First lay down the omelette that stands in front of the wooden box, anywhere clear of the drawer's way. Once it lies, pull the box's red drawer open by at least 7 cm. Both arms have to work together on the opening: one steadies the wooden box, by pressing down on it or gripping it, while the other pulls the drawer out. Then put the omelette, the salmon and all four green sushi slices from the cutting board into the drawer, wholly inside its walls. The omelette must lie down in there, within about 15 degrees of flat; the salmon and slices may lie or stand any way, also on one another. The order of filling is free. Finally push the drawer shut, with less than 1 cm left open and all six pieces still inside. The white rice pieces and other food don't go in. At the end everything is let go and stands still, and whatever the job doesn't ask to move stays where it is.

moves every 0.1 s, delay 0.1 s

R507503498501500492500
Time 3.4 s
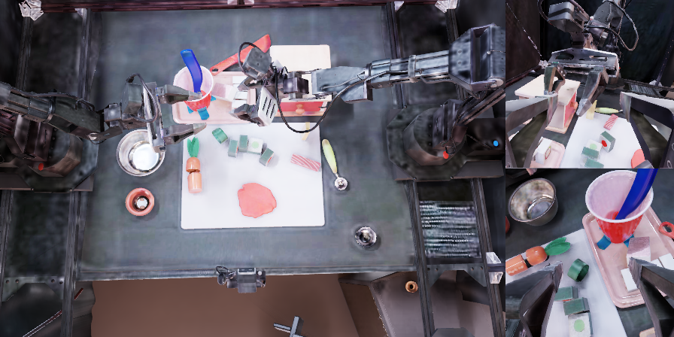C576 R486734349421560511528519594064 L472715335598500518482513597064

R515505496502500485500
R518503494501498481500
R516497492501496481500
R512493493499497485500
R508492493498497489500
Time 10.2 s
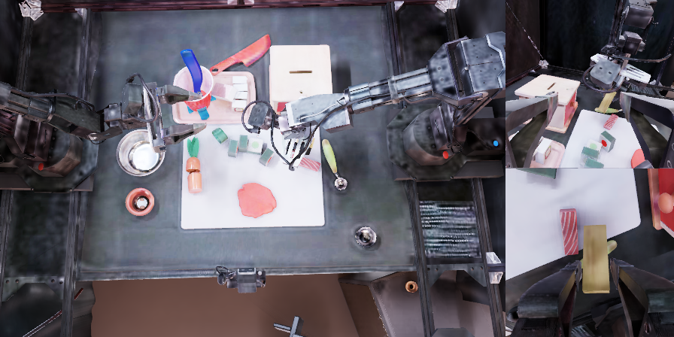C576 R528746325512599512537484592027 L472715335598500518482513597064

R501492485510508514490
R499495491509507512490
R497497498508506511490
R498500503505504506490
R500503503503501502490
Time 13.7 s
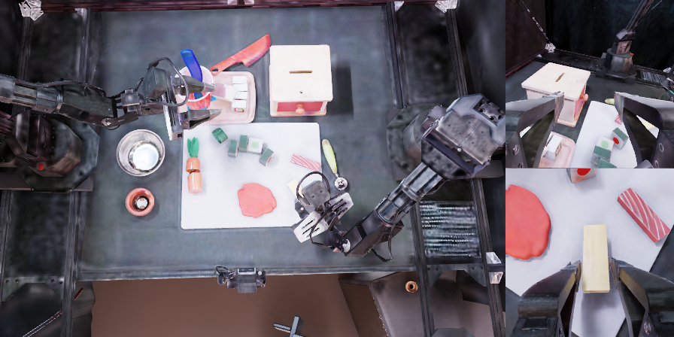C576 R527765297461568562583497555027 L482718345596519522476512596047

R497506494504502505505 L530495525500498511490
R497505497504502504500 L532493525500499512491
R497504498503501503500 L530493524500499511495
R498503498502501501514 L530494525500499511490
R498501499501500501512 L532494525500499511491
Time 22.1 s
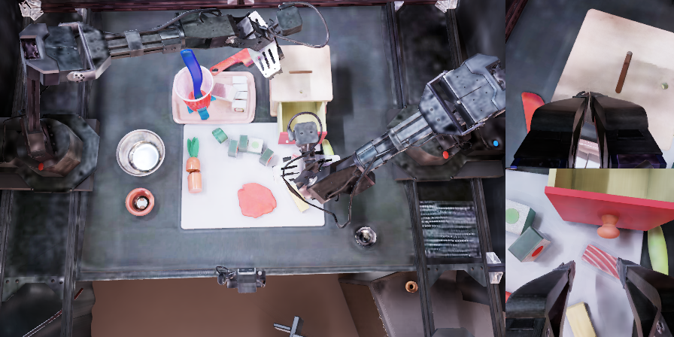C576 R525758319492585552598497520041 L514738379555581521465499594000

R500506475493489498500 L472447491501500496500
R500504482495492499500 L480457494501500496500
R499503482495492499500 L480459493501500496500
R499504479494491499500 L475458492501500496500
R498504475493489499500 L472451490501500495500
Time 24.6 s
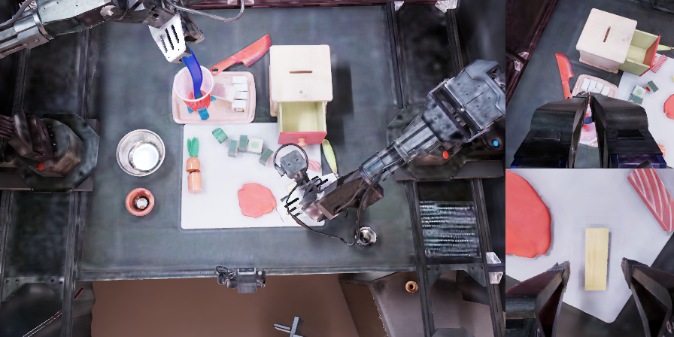C576 R525764298484595528585499552049 L472692364556580522465499593000

L492484494
L492484495
L495486496
L497488496
L498489497
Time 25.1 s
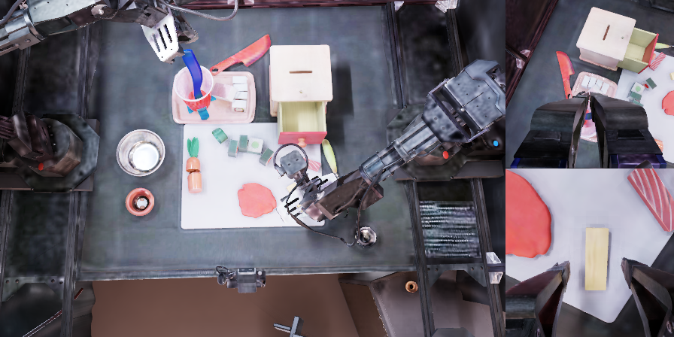C576 R525764298484595528585499552049 L470691364556580522465499593000

L499488497500500497500
L499489497500500497500
L499489497500500497500
L500490497
L500493498
L501496499
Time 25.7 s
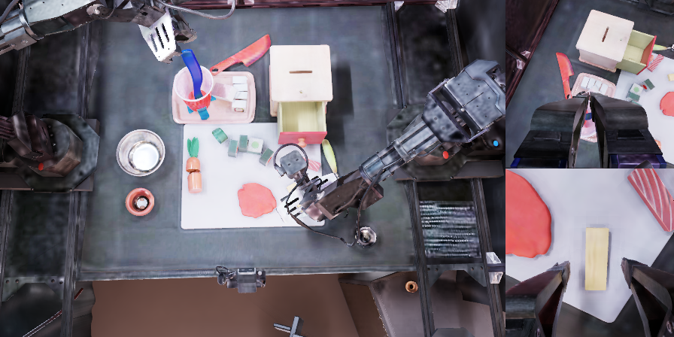C576 R525764298484595528585499552049 L469689363558579522464499593000

L500497500
hold
hold
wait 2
R504509503501504499500
R505516504501507498500
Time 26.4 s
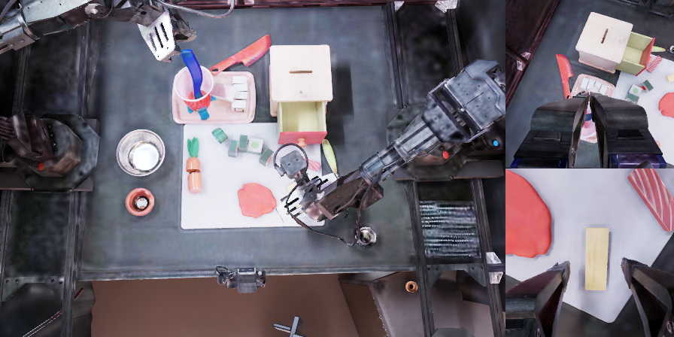C576 R525764298485595528586498552049 L469688363558578523464500593000

R504520505501506498500
R503519505501503499500
R501514504500501500489
R500510504500501500489
R499505503500501501489
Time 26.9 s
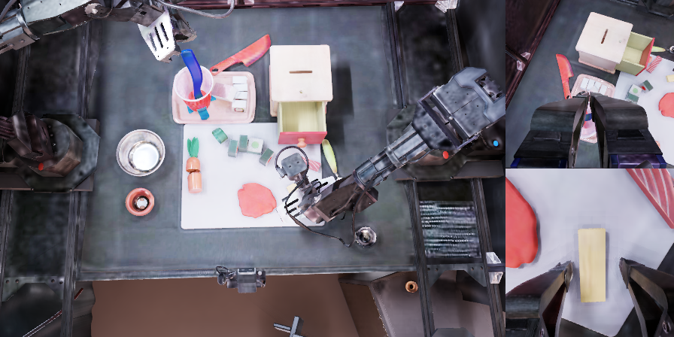C576 R525770299486595529587498549039 L469688363558578523464500593000

R500504503500501500495
R501503503501501500490
R501502503501501499492
R501502503501501499481
R502502503500501499485
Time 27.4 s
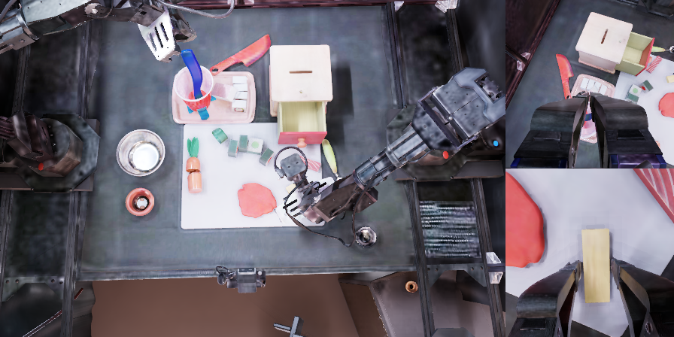C576 R525770298485595528587499549027 L469688363558578523464500593000

R498498501500501501487
R495493499499500502487
R494474504495503501487
R494456510492507500490
R493442520488512500490
R494440526486515499490
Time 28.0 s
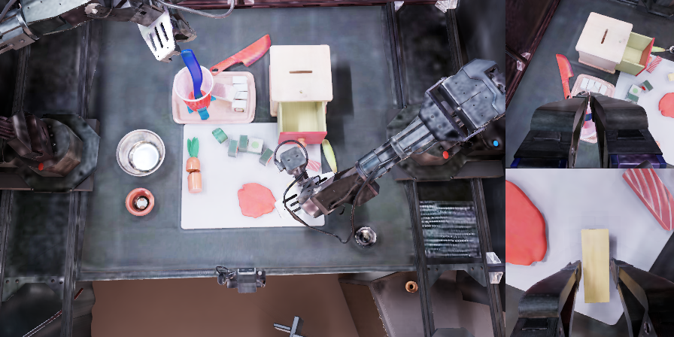C576 R524758302490597521591500542026 L469688363558578523464500593000

R498447537485517498490
R501454544485517497490
R501464544487515498490
R500471541489513499490
R500475538490511499490
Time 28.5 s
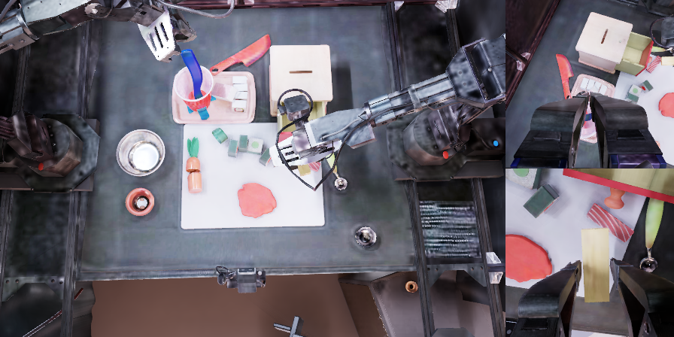C576 R525744319500600505597499523026 L469688363558578523464500593000

R498482525493508500490
R499482527493509501490
R499480529492509501490
R500479535492510500490
R498483527494508500490
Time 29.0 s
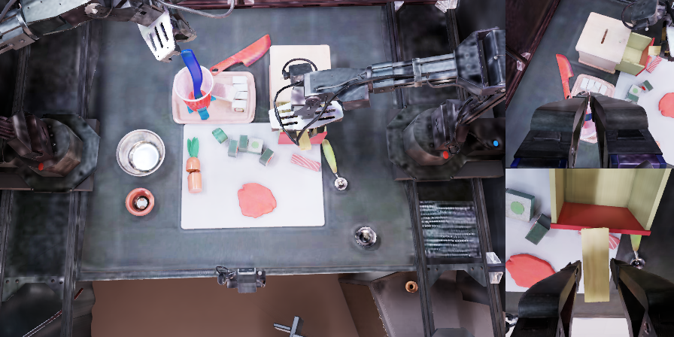C576 R526739332504600493599496511026 L469688363558578523464500593000

R499488522494507500490
R499492519494506499490
R499495520495506499490
R499497518496505499490
R498497513497503500490
